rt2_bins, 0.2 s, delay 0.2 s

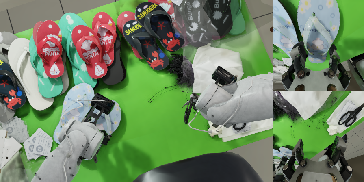R 265 -211 100, 6 -7 -100, -76 -65 0, 101. L 292 145 34, 10 -9 -99, -68 -73 0, 76. Camera 217 28 1181, 15 -4 -99, -26 -96 0

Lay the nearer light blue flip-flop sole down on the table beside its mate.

0 128 128 128 128 128 128 38 128 128 128 130 127 129 66
